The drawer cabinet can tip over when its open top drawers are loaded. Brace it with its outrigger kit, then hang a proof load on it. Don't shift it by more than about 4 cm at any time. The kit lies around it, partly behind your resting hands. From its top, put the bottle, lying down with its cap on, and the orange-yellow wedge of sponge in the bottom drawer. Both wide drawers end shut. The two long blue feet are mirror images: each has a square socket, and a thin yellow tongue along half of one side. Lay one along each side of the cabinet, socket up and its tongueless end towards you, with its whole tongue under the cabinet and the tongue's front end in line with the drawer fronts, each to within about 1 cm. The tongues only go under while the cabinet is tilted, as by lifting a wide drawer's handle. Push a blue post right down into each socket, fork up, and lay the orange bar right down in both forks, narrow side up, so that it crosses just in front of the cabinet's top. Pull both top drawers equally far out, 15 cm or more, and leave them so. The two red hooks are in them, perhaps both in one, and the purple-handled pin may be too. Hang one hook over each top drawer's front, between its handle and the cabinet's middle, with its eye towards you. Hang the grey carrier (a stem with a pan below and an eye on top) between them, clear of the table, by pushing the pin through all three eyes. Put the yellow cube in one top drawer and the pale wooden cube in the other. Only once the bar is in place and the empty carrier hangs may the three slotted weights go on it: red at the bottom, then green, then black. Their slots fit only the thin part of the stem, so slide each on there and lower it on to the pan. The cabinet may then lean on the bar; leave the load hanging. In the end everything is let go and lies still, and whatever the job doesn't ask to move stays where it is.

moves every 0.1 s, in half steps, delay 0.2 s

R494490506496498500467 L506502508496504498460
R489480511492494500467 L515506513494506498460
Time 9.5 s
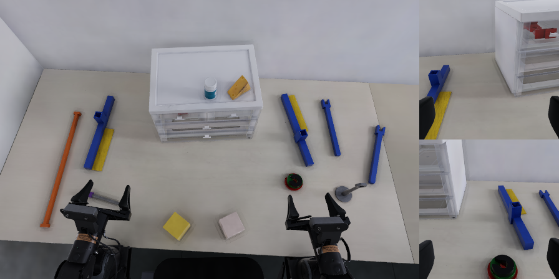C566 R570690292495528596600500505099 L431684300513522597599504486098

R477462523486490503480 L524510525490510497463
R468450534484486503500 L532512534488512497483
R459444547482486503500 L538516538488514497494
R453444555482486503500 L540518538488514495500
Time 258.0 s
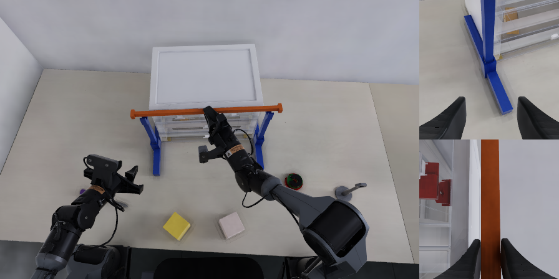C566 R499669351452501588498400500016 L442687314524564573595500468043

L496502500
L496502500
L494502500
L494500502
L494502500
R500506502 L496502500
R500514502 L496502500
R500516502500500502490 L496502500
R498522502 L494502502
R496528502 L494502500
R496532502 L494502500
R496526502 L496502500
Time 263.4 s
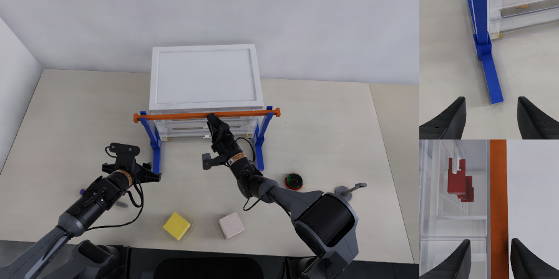C566 R503679346452501588498400501040 L451696320509581558598502482043

R524496472473490520500 L558486559524480507500
R513500489475492516500 L547486545522486505500
R514506493471494514500 L551482541524490501500
R513508491469494514500 L556480539526492498500
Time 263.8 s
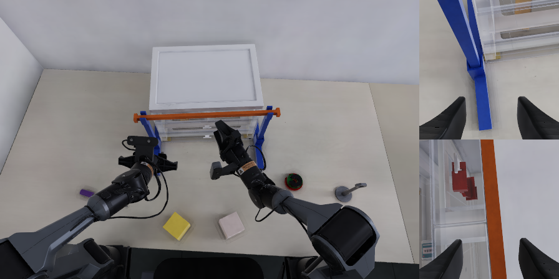C566 R507678341449506586509401512048 L461695329501575566599506492043

R515506491471494514500 L560478536526492496500
R517506489467494516500 L560478532526494494500
R519506487461494518500 L558478527524496493500
R521508487455498519500 L539484520518498495500
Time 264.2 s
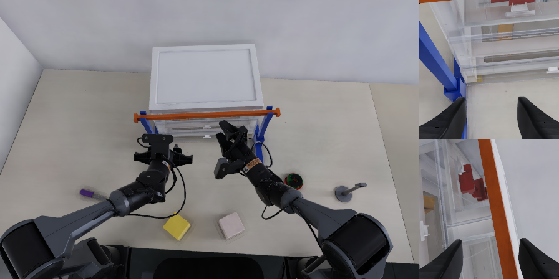C566 R509679340445515582517405528048 L471693333502567575600504494043

R521506487453500519500 L525486515514498497500
R521502491453504519500 L513490511510498499500
R522500493453506519500 L511490511510498501500
R520498495455512517500 L505492510508498502500
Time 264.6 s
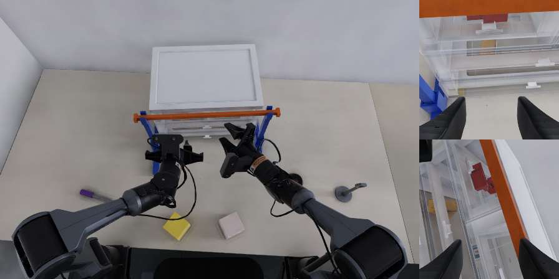C566 R512680338442529577527418551048 L477691335505562579600499494043

R520500497457516517500 L501492510506498504500
R520500499459522517500 L496494508504496504500
R522500501461528516500 L494494508504498504500
R520500503465532516500 L494494506504498504500
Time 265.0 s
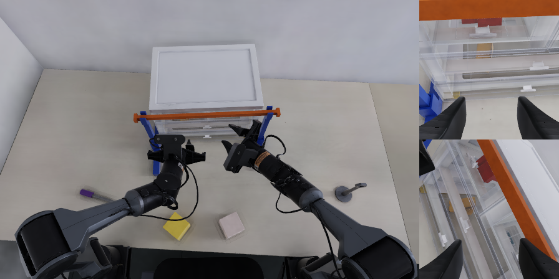C566 R515682337444541572539437567048 L479691335505560580600499494043

R516498501467534518500 L494496506504498504500
R510498499471534520500 L494496506504498504500
R508498500471536520500 L494496506504498504500
R508500500473536518500 L494496506502498506500
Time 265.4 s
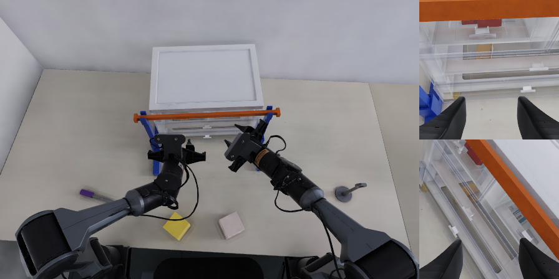C566 R518683338453551572557456569048 L479691335505560580600498494043

R508500500473540520500 L494496506502498506500
R510504499473540520500 L494496506502498506500
R510508499475542520500 L494498506
R510514499479542517500 L492498504
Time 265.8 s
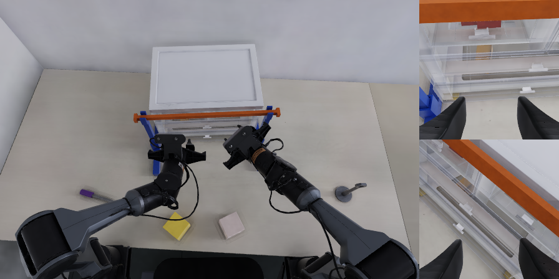C566 R519683338461557573575473561048 L479691335506560580600499494043

R510518499479544515500 L492498504
R512520501485546515500 L492498504
R514522503489546513500 L494498504
R512516503494534508500 L494498504
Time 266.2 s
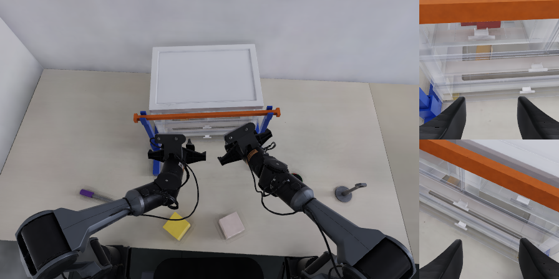C566 R519686337472562573589489543048 L479691335506560580600499494043

R512512505500528506500 L494498504
R510510505502524504500 L496498504
R510512505504526504500 L496498504
R512512503502522500500 L496498504
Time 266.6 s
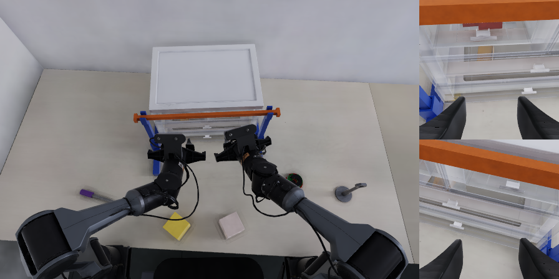C566 R520689337480562576596497528048 L479690336505560580600499495043

R514512503504520502500 L496498504
R514514501504520502500 L496498504
R512512501506518502500 L496500502
R512508501504512498500
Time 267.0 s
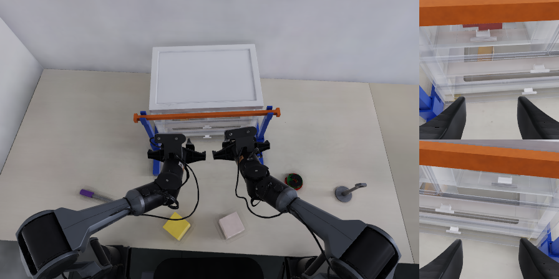C566 R520691338486561578598501517048 L479690336504559580600500495043

R510504501504508496500
R510502499504504494500
R510500499504502494500
R510500499502502492500
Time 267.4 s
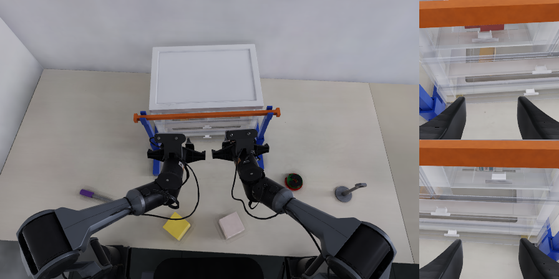C566 R520692338488560579599503513048 L478690336503559581600501495043

R510500499502502492500
R510500499502502492500
R510500499502502494500
R510500499502502494500
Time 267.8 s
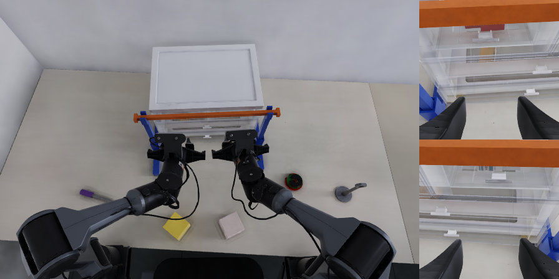C566 R520692338488559579599503513048 L478690336503559581600501495043

R510500499502502494500
R510500499502502494500
R510500499502502494500
R508500500502502494500
R506500500
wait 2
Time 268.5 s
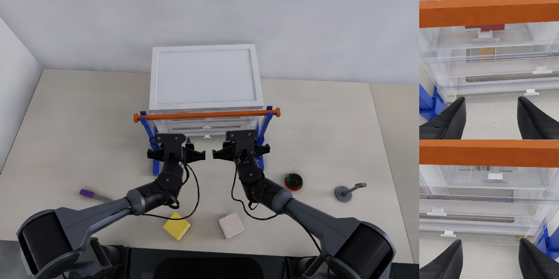C566 R521692338490559580599501512048 L478690336503559581600501495043

hold
R498510502500496492500
R496518504499492486500
R491534511497486478500
R487544515496480472500
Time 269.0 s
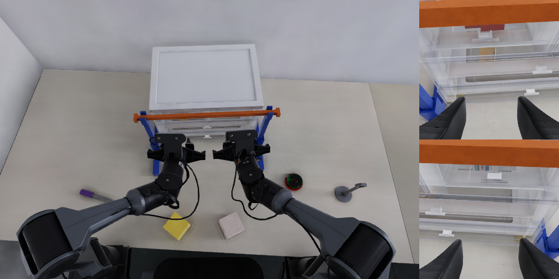C566 R522693338491560579599498513048 L478690336503559581600501495043

R483550519496476468500
R477552521496472466500
R476554526496470466500
R478554525496470466500
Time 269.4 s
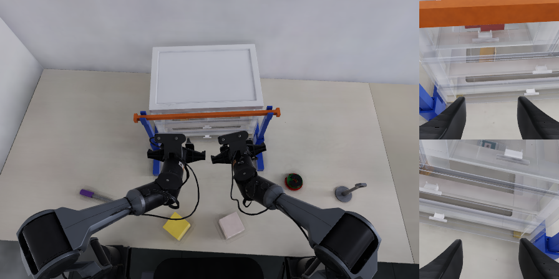C566 R520702339493564576595481525048 L478690336503559581600501495043

R480554527496472466500
R480554527496472466500
R480554527496472466500
R480554527496472466500
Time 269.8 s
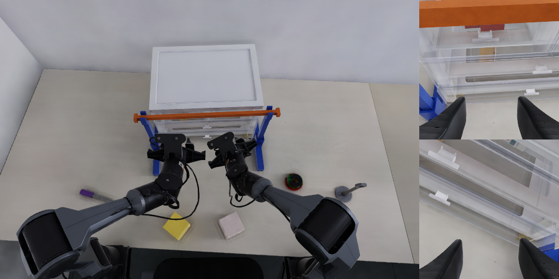C566 R517713343495568573584464540048 L478690336503559581600501495043

R482552531496478472500
R486552537497482478500
R491538543499490488500
R495524544500494496500
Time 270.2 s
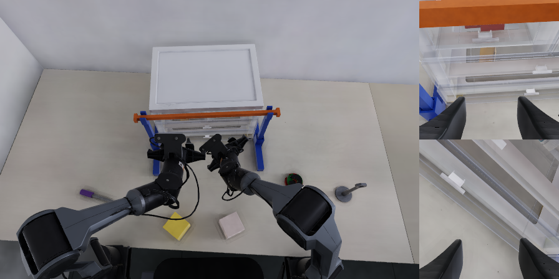C566 R514723346497571570570451552048 L478690336503559581600501495043

R496508538
R496500532
R495496520
R497496514
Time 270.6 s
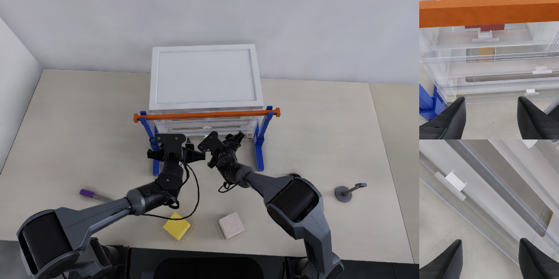C566 R514726352498572570567449554048 L478690336503559581600501495043

R497496510
R496494508
R499482486
R500472464
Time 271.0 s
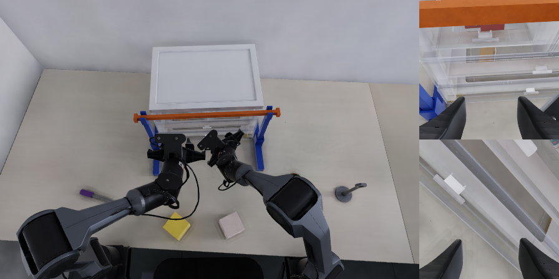C566 R514726352498571570567449554048 L478690336503559581600501495043

R505450450503510514500
R507432445504518526500
R512424461506526536500
R517426475507530542500
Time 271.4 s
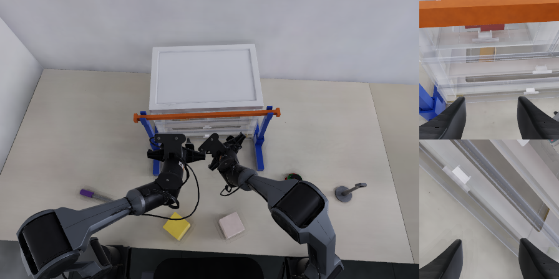C566 R515721346497571570569451553048 L478690336503559581600501495043

R517428485507532544500
R517430487507532544500
R517430487507532544500
R519430487507532544500
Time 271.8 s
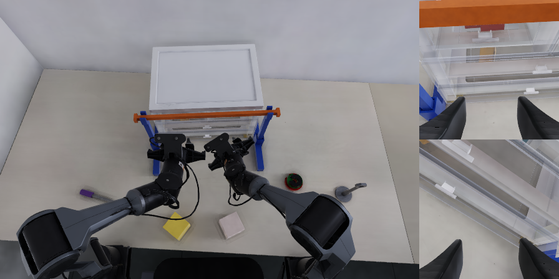C566 R517710342493567574585465540048 L478690336503559581600501495043

R521432487507532544500
R519434487507532544500
R517442487504528538500
R513450487504524532500
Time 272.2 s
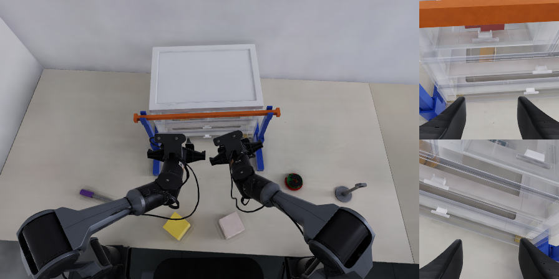C566 R520700340491562578596483524048 L478690336503559581600501495043

R509464491501516524500
R506476494501512518500
R504484496501508512500
R504486496501506510500
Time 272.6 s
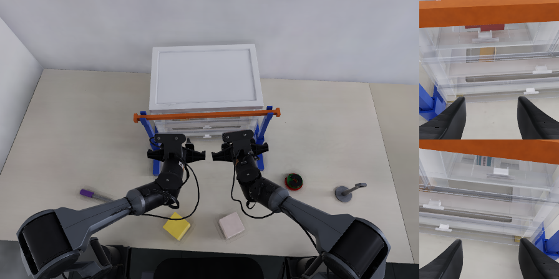C566 R521694338491560580599495515048 L478690336503559581600501495043

R504488498500506508500
R502490498500504508500
R502492498500504506500
R502492498500504506500
